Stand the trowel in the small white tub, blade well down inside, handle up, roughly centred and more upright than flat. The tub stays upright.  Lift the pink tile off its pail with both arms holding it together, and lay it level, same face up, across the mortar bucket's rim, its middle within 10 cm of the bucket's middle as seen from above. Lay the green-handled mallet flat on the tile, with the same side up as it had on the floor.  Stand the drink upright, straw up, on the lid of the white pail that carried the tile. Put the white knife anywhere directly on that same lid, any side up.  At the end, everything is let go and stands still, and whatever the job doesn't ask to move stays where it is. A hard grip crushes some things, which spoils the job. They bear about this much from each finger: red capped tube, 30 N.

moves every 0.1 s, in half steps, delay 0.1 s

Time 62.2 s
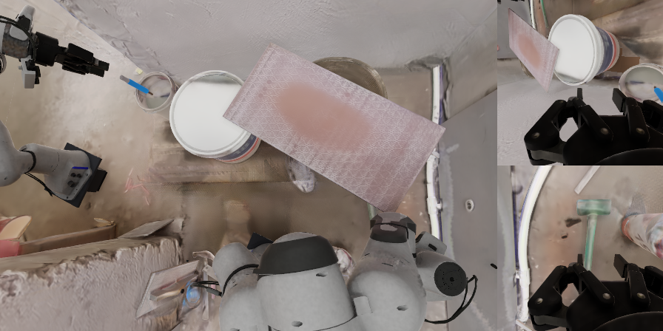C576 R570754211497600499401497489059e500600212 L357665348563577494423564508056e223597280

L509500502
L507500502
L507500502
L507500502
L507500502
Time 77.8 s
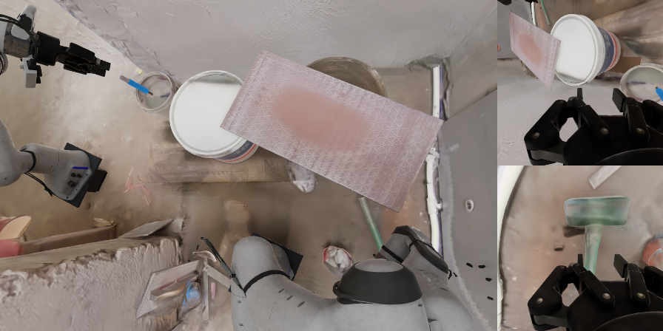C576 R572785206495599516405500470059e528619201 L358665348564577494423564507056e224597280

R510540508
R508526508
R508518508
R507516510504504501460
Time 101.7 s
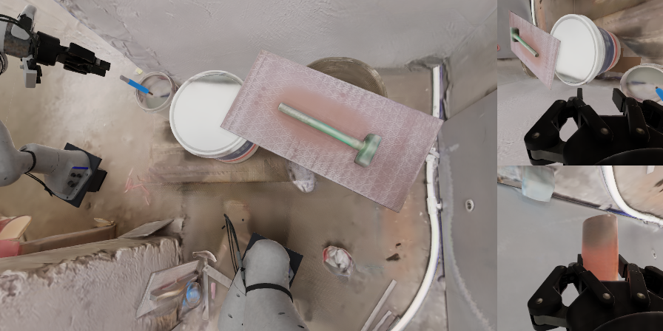C576 R593737140574547549452487587059e510610170 L358665348563577494423564507056e224597280

R445408690496476495500
R442408686496472495500
R441408682495470495500
R439408679495466497500
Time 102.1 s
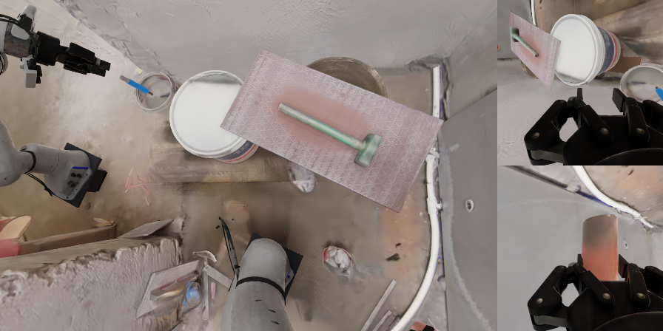C576 R589725166568542560439487578059e498600179 L358665348563577494423564507056e224597280

R439408677495462497500
R438408675496458499500
R437408671494456500500
R437408669494452500500
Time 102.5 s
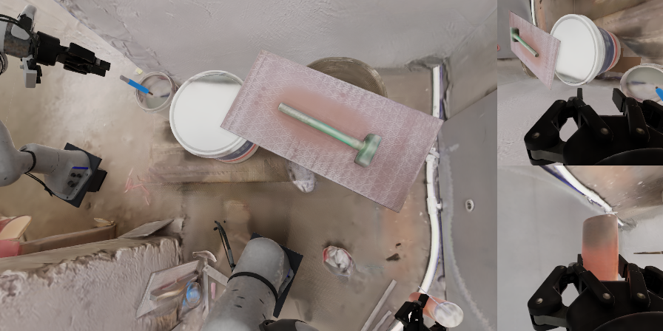C576 R584714189556541572425488565059e486595187 L358665348563577494423564507056e224597280

R436406667496448499500
R432406666496444501500
R429408665498442501500
R422414661496442501500
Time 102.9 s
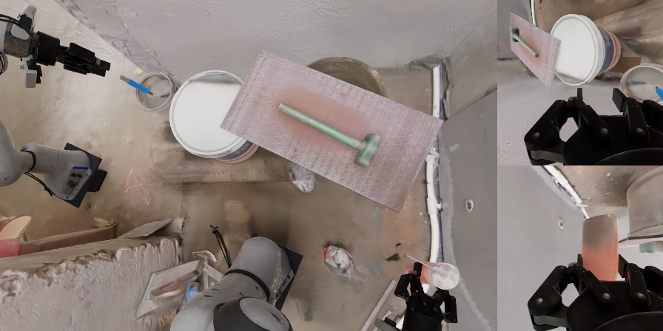C576 R577701214534541585410489542059e474592192 L358665348563577494423564507056e224597280

R420420659496440499500
R414426655496440499500
R409432652496438499500
R402440648496438499500
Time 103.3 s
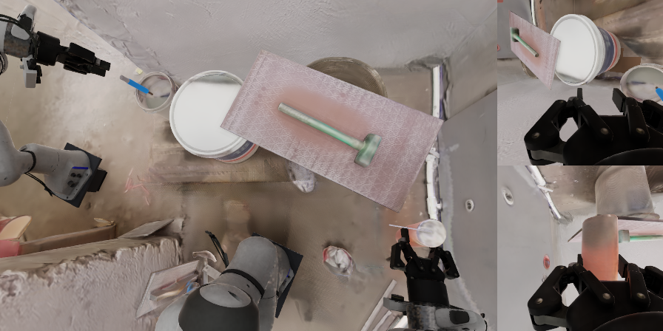C576 R566690239506541591401489511059e467592196 L358665348563577494423564507056e224597280

R394448643496440499500
R387456639498440499500
R382462634498440499500
R374470630496442499500
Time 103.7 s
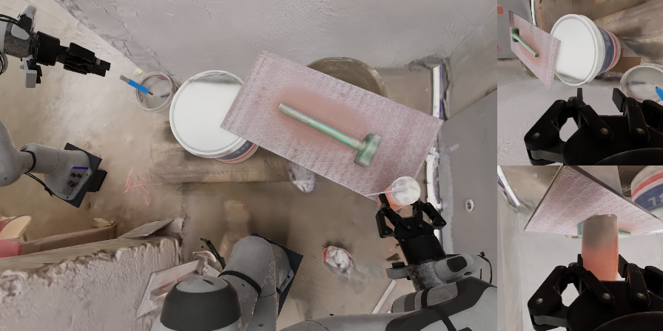C576 R549681264473541587404489476059e465592198 L358665348563577494423564507056e224597280

R371476625496442499500
R365482620496444499500e501500502
R364488616498444499500e508500506
R364492615498446499500
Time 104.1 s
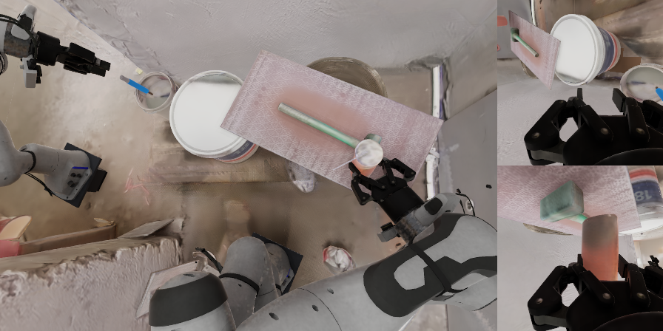C576 R532679282452541577413489452059e465592199 L358665348563577494423564507056e224597280

R364496615498446499500
R364498615498448501500
R364496615498450501500
R364496615499454502500
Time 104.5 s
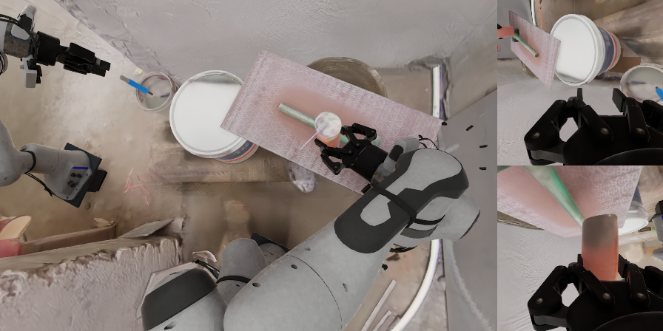C576 R510678299433543560430489430059e466592202 L358665348563577494423564507056e224597280

R361496613501458502500
R359498612501464504500
R359502612502470501500
R358508610502474499500
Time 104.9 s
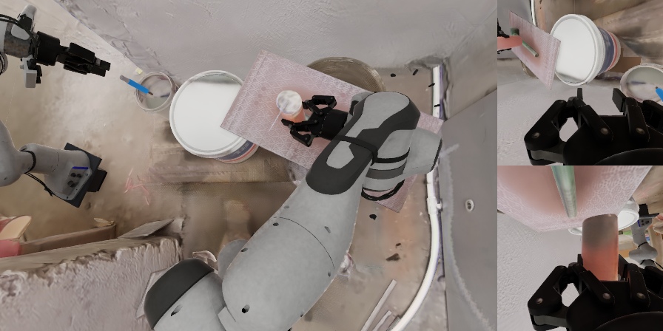C576 R487677314420542542449488415059e470592207 L358665348563577494423564507056e224597280

R355510607502478499500
R350512604500482500500
R347514600500486500500
R344516597500490500500
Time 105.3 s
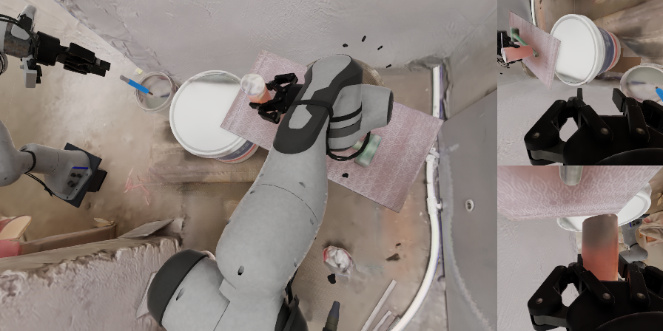C576 R464679328415542530462488408059e472593214 L358665348563577494423564507056e224597280

R344516595502492499500
R343516593502492499500
R341516594501492502500
R350514589501492502500
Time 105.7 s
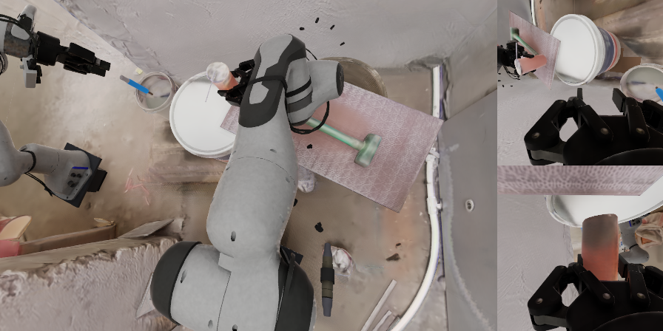C576 R439681339413543524469489406059e474595221 L358665348563577494423564507056e224597280

R360514587501494502500
R388522575
R410530564501498502500
R444542547
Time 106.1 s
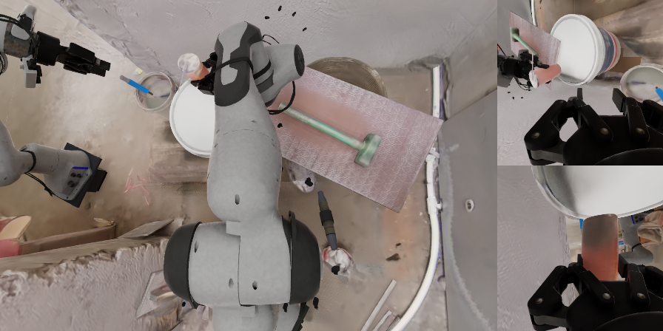C576 R417684350411542519474489404059e477600231 L358665348563577494423564507056e224597280

R470548533e508526550
R487538522e501518533
R496526516
R497512513505500495500
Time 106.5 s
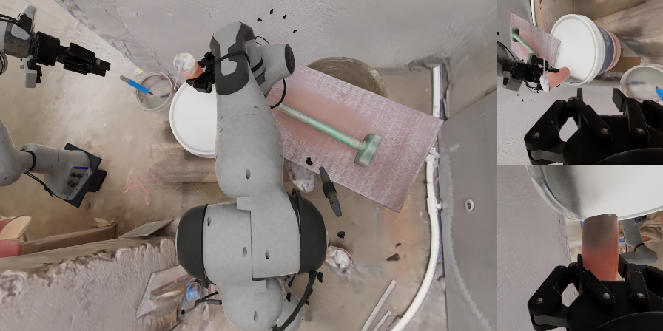C576 R413689353410540518475486404059e479603237 L358665348563577494423564507056e224597280

R497504511507500494500
R496502507507500494500
R495504505505500495500
R495506504505500495500
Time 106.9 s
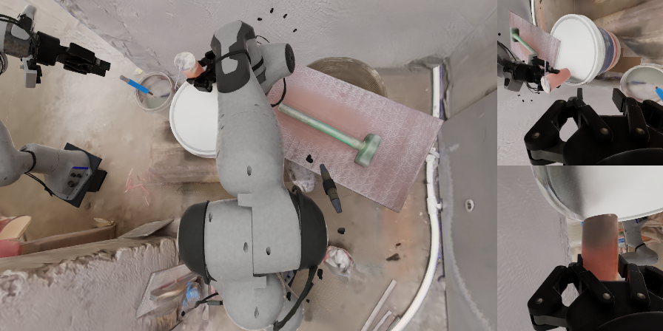C576 R413689354410540518474487404059e479603238 L358665348563577494423564507056e224597280

R499504502
hold
hold
hold
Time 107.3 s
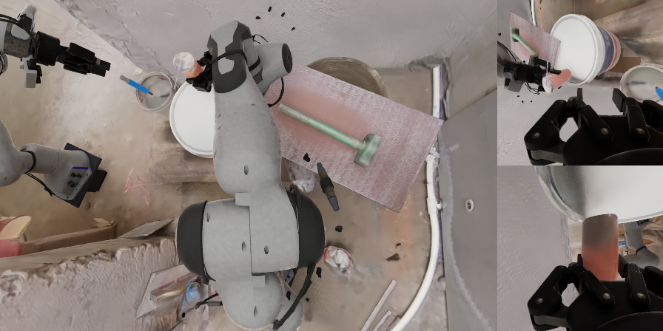C576 R413690354411542519474489404059e478603238 L358665348563577494423564507056e224597280

hold
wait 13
R497510497499500502500
R495520497499500504500
R493530496500500508500
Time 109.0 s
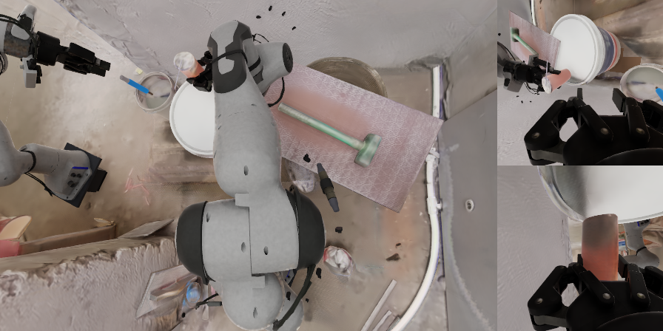C576 R413690354411542519474489404059e478603238 L358665348563577494423564507056e224597280

R493538498501502510500
R496540501501502510500
R501538504503502512500
R510534506503502510500
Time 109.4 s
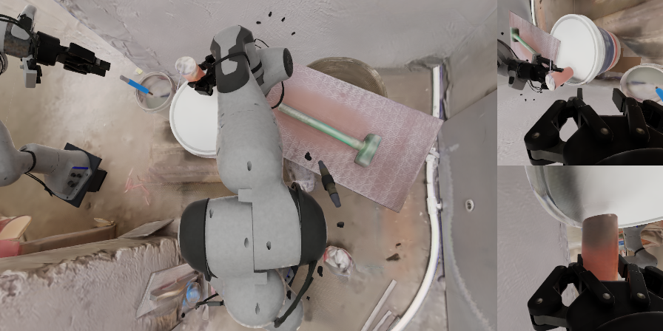C576 R413694353410541518475488404059e479604240 L358665348563577494423564507056e224597280

R514530506502504508500
R516528506502504508500
R518528503502504506500
R511524501502502506500
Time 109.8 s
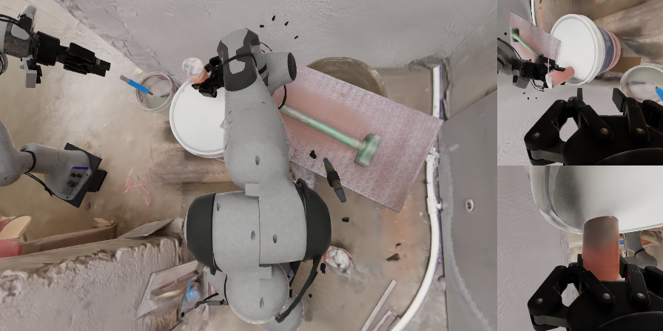C576 R415697353410540518475488404059e481605241 L358665348563577494423564507056e224597280

R505518503502502506500
R501514504502502506500
R501512504502502506500
R501512504502502506500
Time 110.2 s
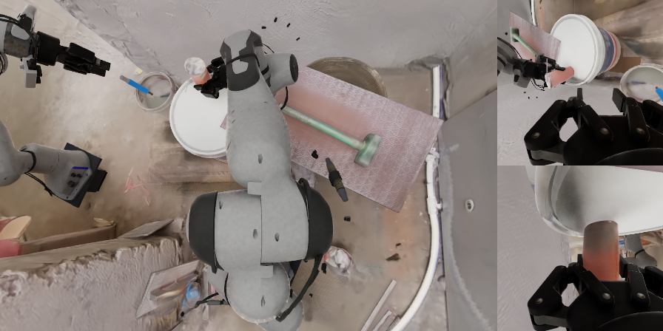C576 R416698353410540519475488404059e481606242 L358665348563577494423564507056e224597280

R501512504502502506500
R501510504502502506500
R501508502
R501504502
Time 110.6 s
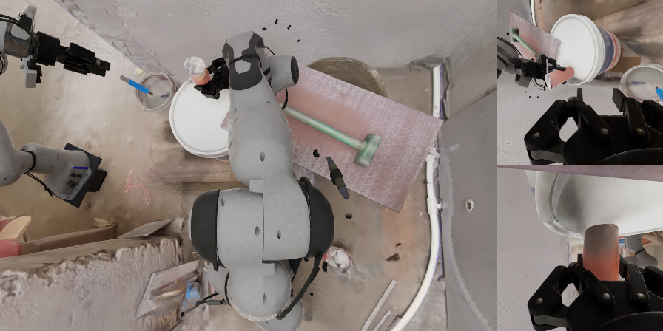C576 R416700353410538519474488404059e482606242 L358665348563577494423564507056e224597280

hold
hold
hold
R500498500500500500529
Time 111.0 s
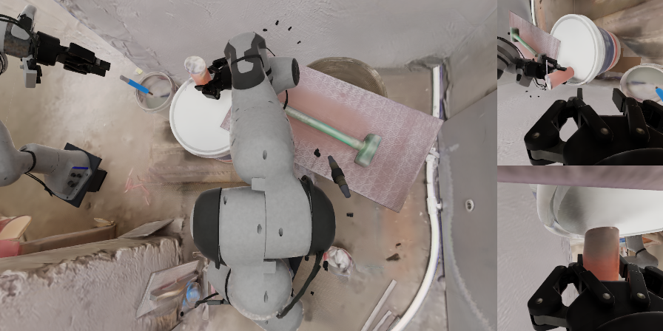C576 R416700353409537520474488404059e482607243 L358665348563577494423564507056e224597280

R500498500500500500529
R500498500500500500526
R500498500500500500516
R513486496500500500507
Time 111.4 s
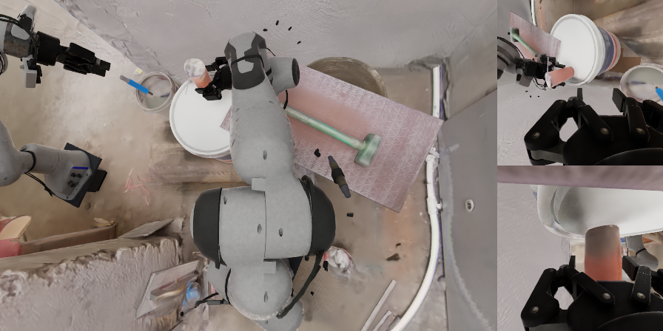C576 R416700353409537520474488404085e482607243 L358665348563577494423564507056e224597280

R527474493
R556448485
R578424476
R588412457498498492500
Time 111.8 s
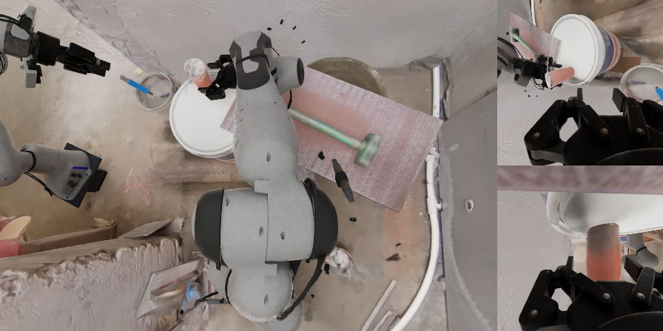C576 R420697354409536521473489404088e483606241 L358665348563577494423564507056e224597280

R586410437492498486500
R552434396484500471500
R520456364477504461500
R487480327471508448500
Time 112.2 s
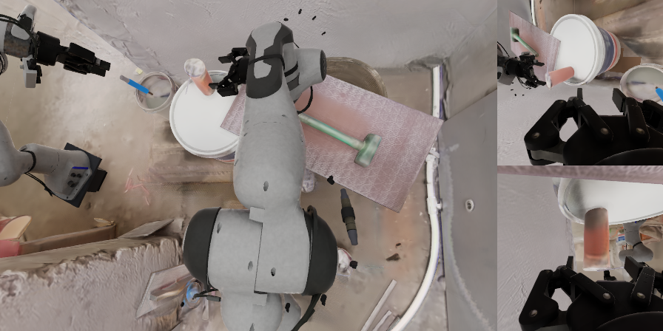C576 R432686349410539522472489405088e480600231 L358665348563577494423564507056e224597280

R468496303468510438500
R462506288467512432500
R465512285468516428500
R472518288471518427500
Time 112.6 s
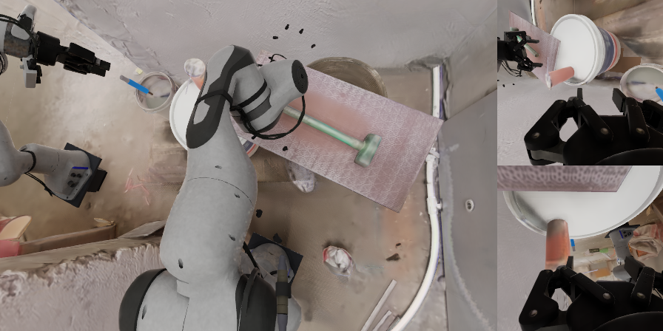C576 R425684322424564514467481407088e459594204 L358665348563577494423564507056e224597280

R482520291473518426500
R487526294476518430500e373592259
R492530299479518433500e403612270
R496538306483516438500
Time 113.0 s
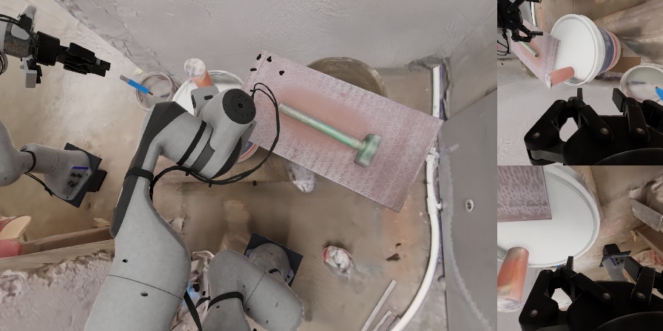C576 R418687294448585506458480411088e441601175 L358665348563577494423564507056e224597280

R498544312486514442500
R503550317491510444500
R505554322494510448500
R508558326497508451461
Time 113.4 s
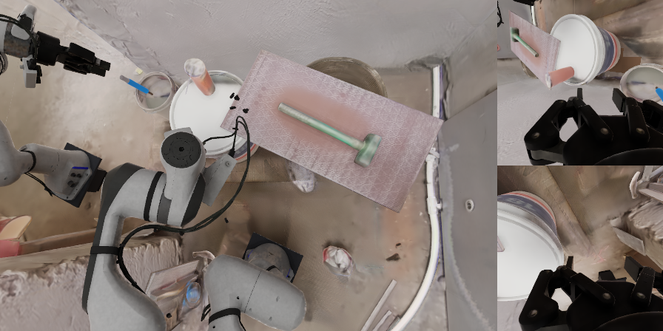C576 R413695266469595497454482413088e438617149 L358665348563577494423564507056e224597280

R511562331499506452461
R512564335502506454465
R513562339502504454475
R513566345505506457485e632638405
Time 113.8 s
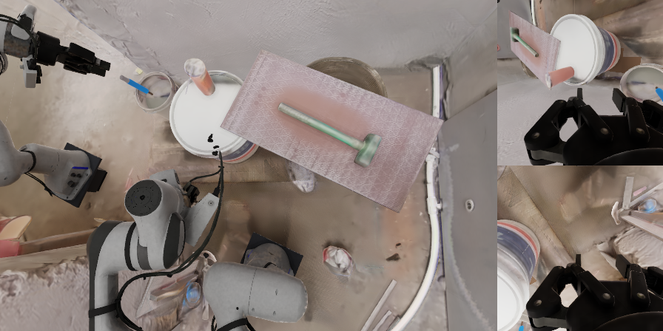C576 R410705239489599491453487413054e448635130 L358665348563577494423564507056e224597280

R510570350506506461500
R506582357507506467500
R505590362508506471500
R510600371510506475500e651562489
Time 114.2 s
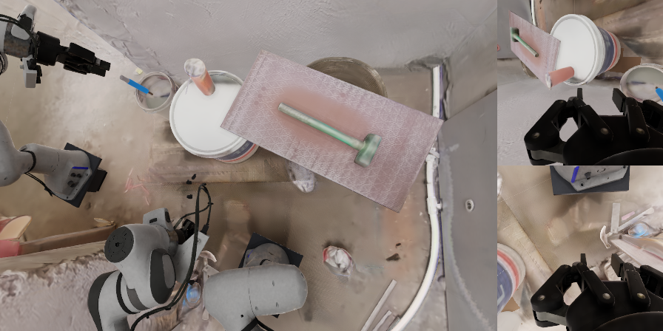C576 R410715217505599490452493412049e465647121 L358665348563577494423564507056e224597280

R512608378511506478500e643542506
R514618384512508482500
R513626390512508484500
R514630407515508487500
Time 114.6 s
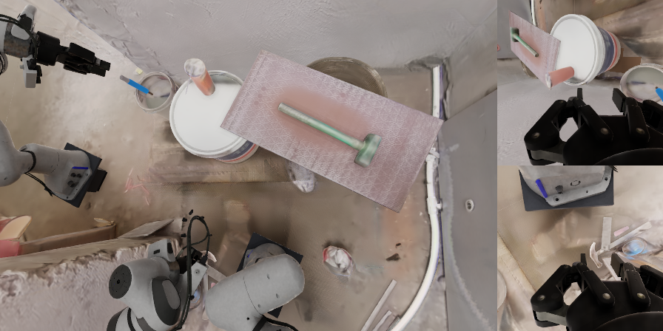C576 R410732196515598491452499412049e486655121 L358665348563577494423564507056e224597280

R514630415516508491500
R511614428515508494500e551490521
R509600435513506494500e532482518
R504576447509506495500
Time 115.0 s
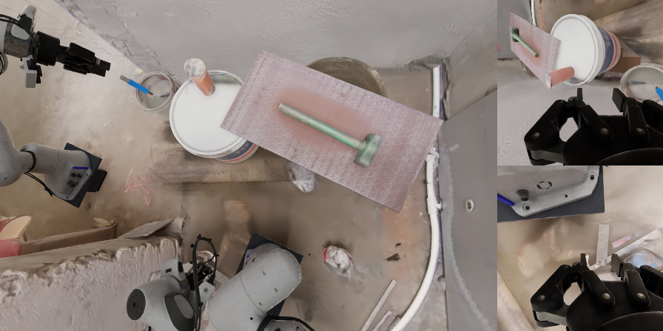C576 R412750184519598497451506413049e498660124 L358665348563577494423564507056e224597280

R502560454507506496500
R500538471505506496500
R499522482504506499500
R497512490504506499500
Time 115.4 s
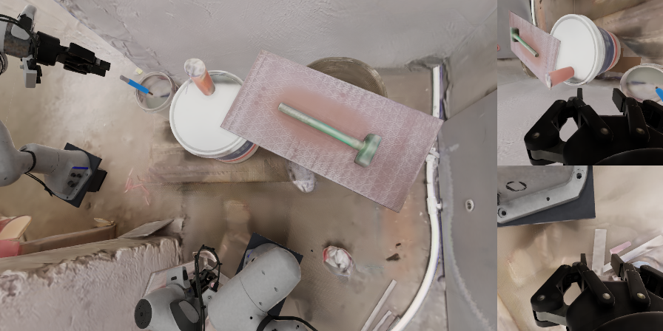C576 R413758178521598499452509413049e501659125 L358665348563577494423564507056e224597280

R496508495504506499500
R496508495504506499500
R497508497504506499500
R497506497
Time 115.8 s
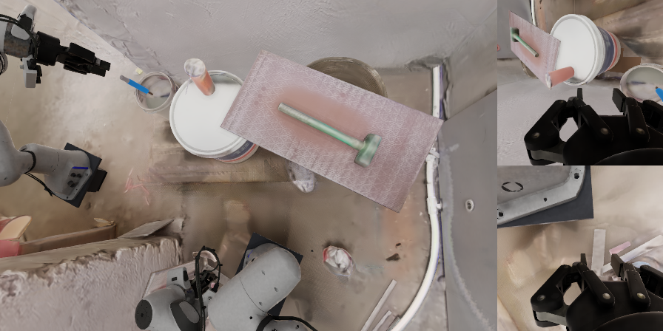C576 R413759178520598499450509414049e500658125 L358665348563577494423564507056e224597280

R499504496
hold
hold
hold
